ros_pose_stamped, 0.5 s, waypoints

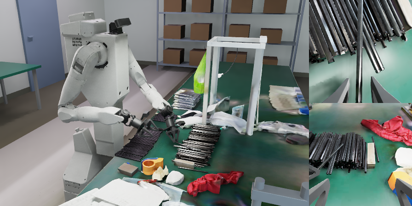R 450 -250 167, 93 0 -36, -1 -100 -2, 89. L 544 -105 58, 45 -48 -75, -41 -86 31, 28. Camera 961 -1656 903, -32 88 -34, 94 34 0
right_pose: {position: {x: 0.4503, y: -0.2499, z: 0.1669}, orientation: {x: -0.825, y: 0.012, z: -0.565, w: 0.007}}
right_gripper: {position: 0.0889}
left_pose: {position: {x: 0.5444, y: -0.1048, z: 0.0576}, orientation: {x: 0.923, y: -0.155, z: 0.281, w: 0.214}}
left_gripper: {position: 0.0280}

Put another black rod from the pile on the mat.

left_pose: {position: {x: 0.5415, y: -0.1070, z: 0.0536}, orientation: {x: 0.923, y: -0.160, z: 0.275, w: 0.217}}
left_gripper: {position: 0.0000}
